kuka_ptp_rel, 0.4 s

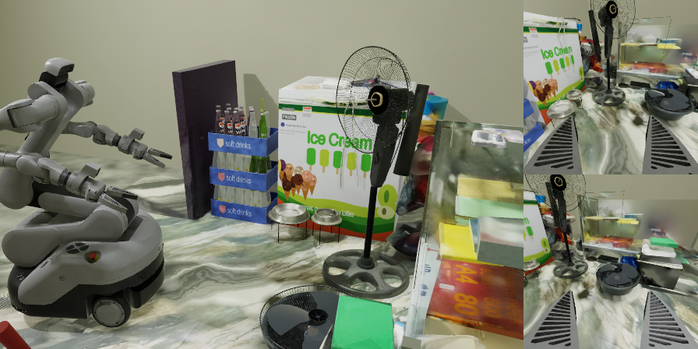R joints -128 4 9 -163 4 -17 8, 330 -256 605, 92 2 -39, 3 -100 2, 119. L joints 128 -3 -9 -163 -6 18 -6, 330 260 604, 92 0 -39, 0 -100 0, 119. Base. Head 0 27. Camera 956 -1826 1312, -7 94 -34, 100 8 0

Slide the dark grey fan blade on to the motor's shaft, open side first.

SET_base({forward 8.5, left 0.0, turn_left 0.10})
